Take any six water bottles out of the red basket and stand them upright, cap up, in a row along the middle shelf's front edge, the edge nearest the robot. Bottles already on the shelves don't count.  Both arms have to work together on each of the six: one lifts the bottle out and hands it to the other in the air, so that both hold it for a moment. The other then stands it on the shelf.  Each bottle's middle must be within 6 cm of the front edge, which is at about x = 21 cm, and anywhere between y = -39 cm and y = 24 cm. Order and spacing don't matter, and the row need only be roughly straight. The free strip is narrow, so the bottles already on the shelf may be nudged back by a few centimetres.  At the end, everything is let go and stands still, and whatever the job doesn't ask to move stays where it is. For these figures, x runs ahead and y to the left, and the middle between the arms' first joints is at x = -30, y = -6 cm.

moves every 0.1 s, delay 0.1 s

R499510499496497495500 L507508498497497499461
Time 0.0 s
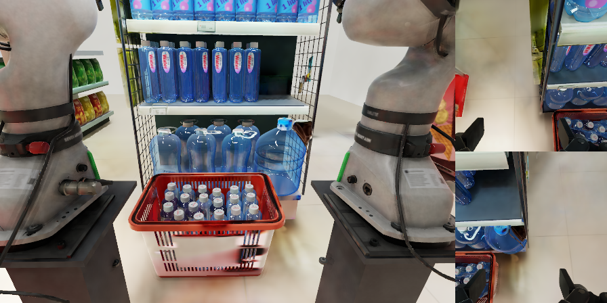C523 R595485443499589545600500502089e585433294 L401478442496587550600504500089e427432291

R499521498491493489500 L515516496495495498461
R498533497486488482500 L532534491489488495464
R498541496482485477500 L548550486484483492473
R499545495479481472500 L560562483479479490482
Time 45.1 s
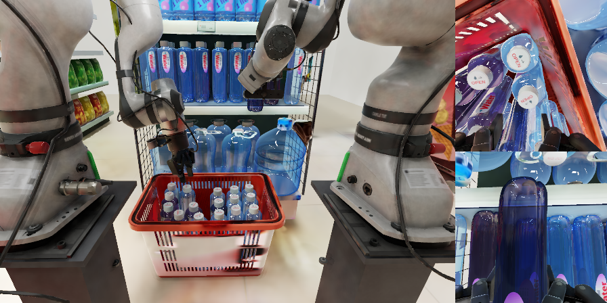C523 R530527473499534594400500499058e572405363 L467614440519598491538501592050e429446422

R496494509 L498501503
R497495508 L498502502
R498497505 L498502501
R499499502 L498502500
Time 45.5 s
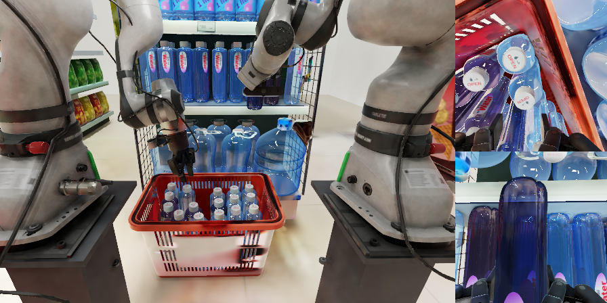C523 R530525476498534594400501498058e572405363 L467613441519598492540500592050e429446422

hold
R500502498
R500501499
hold
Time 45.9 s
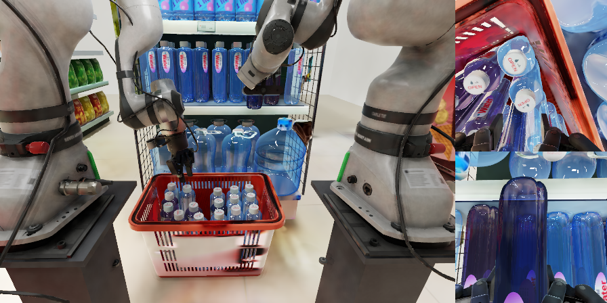C523 R529525476498535594400501498058e572405363 L466614440519598492540500592050e429446422

L502500500
L502499501
L502499500
hold
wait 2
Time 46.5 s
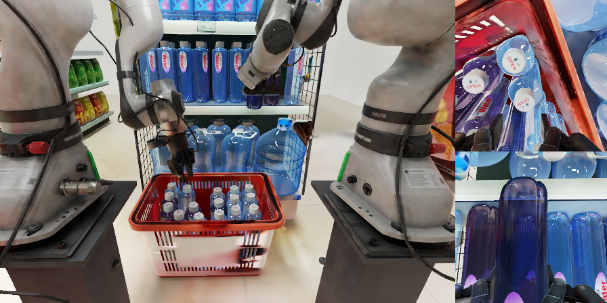C523 R529525476498535594400501498058e572405363 L467614441519598492540500592050e429447422

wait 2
R500499507 L498509501
R500497516 L497518502
R499497531501500500490 L497530503
R499498546 L497540503
R498502554 L497540503
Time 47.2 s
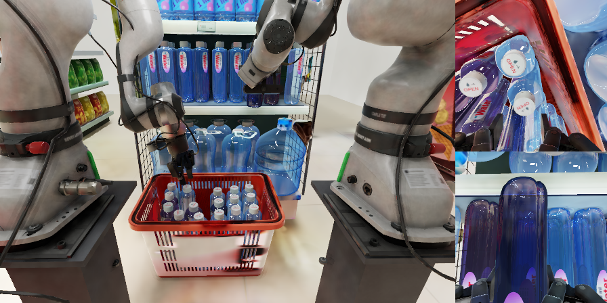C523 R530523481497533595400501497058e573406366 L466619441520598492539500592050e428451424

R497507556500500500490 L497537503
R496510548 L498525503
R495512539 L498515504
R495514526 L498507504500502501460
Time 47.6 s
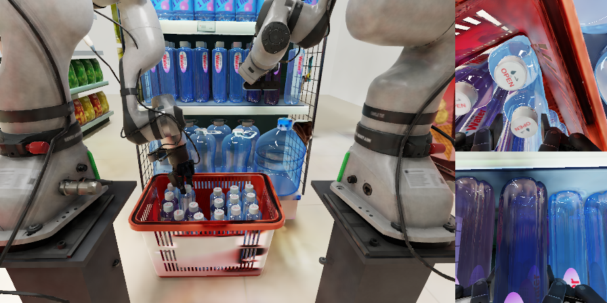C523 R530522494498531595400501497058e572407374 L466627440520598491538500592050e428459428

R495515516 L497503504500502501460
R495513509 L497501503500502501460
R497512507 L497501502500502501463
R497508506500500500514 L497502501500502501469
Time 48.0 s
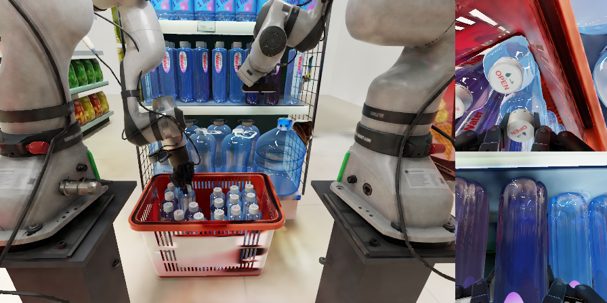C523 R529525496497532595400501497058e572409379 L466627441520598492538500592031e428460428

R498508505500500500514 L497502501500502501469
R498508505500501500514 L497502500500502501470
R499510503499501500507 L497502500
R500513501 L497501500
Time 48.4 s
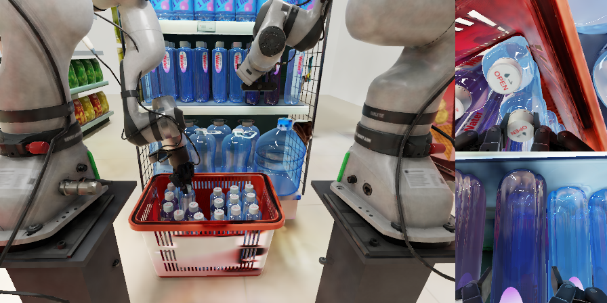C523 R529523498497531595400500497072e572409379 L466627441520598492539500592031e428460428

R500515499 L497501500
R501516499 L497501500
R500514499 L497501500
R500510500 L497501500
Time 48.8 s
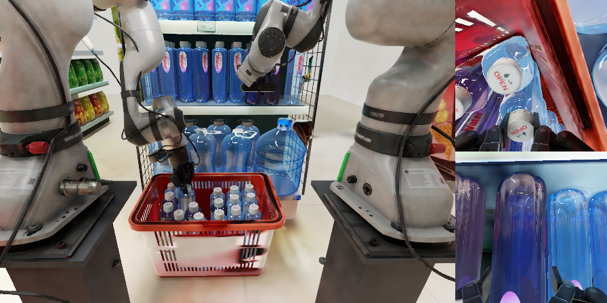C523 R529526497497532595400501497072e572409381 L466627441520598492539500592031e428460428

R500504501 L497501500
L497501500
R499497501 L497501500
R500497500 L497501500
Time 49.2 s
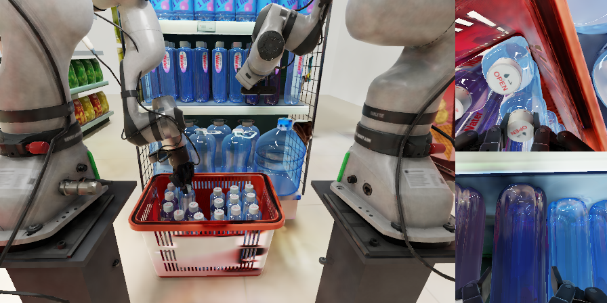C523 R529527498498533595400501497072e571410382 L466627441520598492539499592031e428460428

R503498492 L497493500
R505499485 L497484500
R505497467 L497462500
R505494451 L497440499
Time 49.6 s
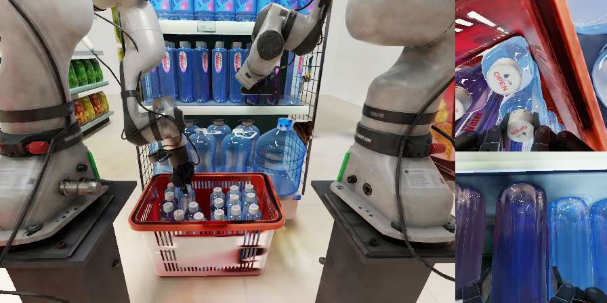C523 R529528497498533594400501498072e571409381 L466627442520598492539500592031e428457427

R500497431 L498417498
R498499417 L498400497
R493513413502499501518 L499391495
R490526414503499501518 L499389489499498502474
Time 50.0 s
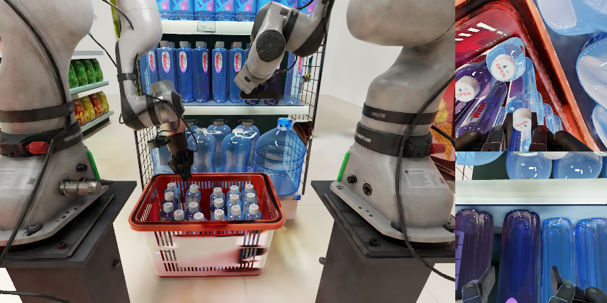C523 R527532478499536593400502498074e569408375 L466608445521598492542498591020e428442418

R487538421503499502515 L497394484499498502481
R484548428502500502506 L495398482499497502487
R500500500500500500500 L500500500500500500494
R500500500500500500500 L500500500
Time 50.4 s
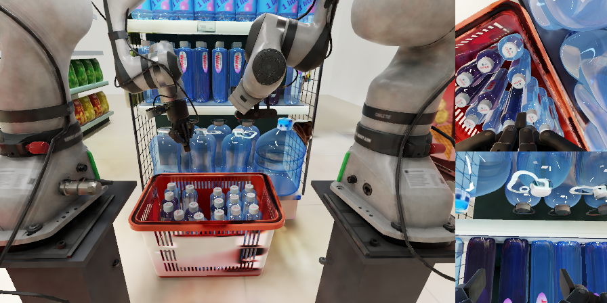C523 R522541459498534594400503497090e566408373 L468581446521598493543497590001e429423402

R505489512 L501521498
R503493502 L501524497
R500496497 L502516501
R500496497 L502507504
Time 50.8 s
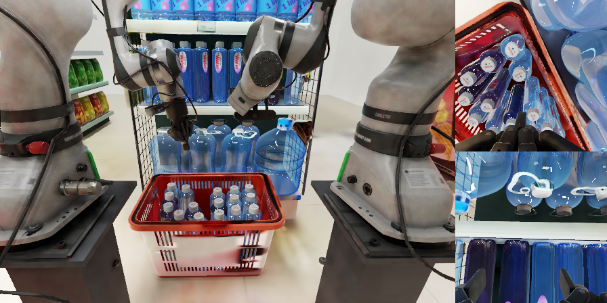C523 R523540461500534594400503499090e565409375 L467586445520597491543499590001e429422401

R500496497 L502502504
R500496497 L502500504
R500496497 L501500502
R501496497
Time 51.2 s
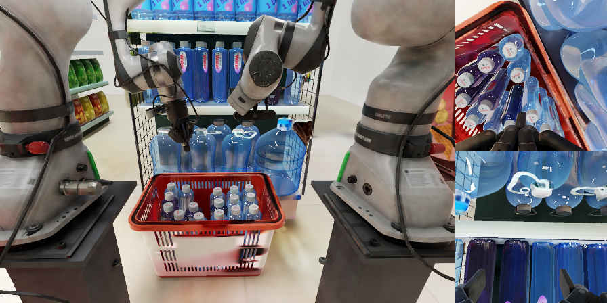C523 R523540461499534594400503498090e565408374 L467587446521597492543499590001e429423403

R501497497
R501498498
hold
hold
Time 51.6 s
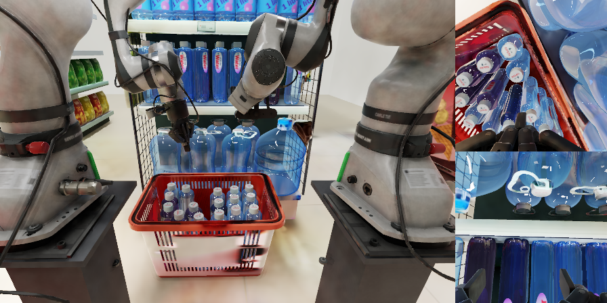C523 R523539460498533594400503497090e566408372 L468587446521597492542498591001e429424403

hold
hold
hold
R495509494 L496506493499496501540
R491517488 L493512486499493501540
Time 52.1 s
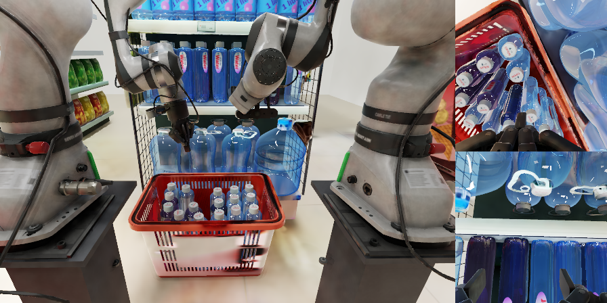C523 R523539460498533594400503497090e565408373 L468587446521597492542498591004e429425404

R482536473 L492536484498490502540
R476553461500501501500 L494559484498489502538
R469569449 L498573487498492501530
R465580443498502501500 L503581492498495500521
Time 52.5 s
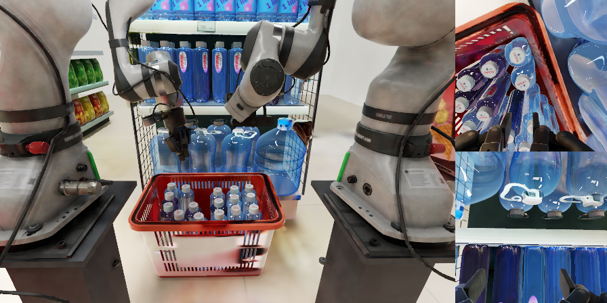C523 R517547451494532594400501494090e559413381 L464598442518598493534500594038e430432411

R465582446498503501500 L507569499498497498512
R468580451498504500500 L509555504499498497500
R477567463499504499500 L509533508500498497500
R485554472500505498500 L508515508500499497500
